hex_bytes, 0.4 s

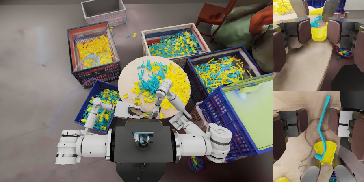R 152 1342 439, -1 100 0, -25 -1 -97, 44. L 63 1335 441, 98 17 -13, -13 0 -99, 28. Camera 1354, -1 89 46, 100 1 0

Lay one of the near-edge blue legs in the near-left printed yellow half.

7F779680E8008008008F6800800800800800800BA5
